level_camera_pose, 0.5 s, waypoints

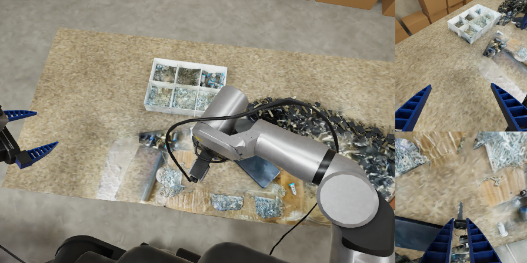R 60 799 230, 0 100 0, -87 0 49, 20. L -385 673 254, 61 59 53, 65 2 -76, 102. Camera 845, 2 94 35, 100 -2 0
R515700308500600500413500549020 L404668314561559553565502424102

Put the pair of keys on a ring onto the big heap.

R515695307499600500413499549000
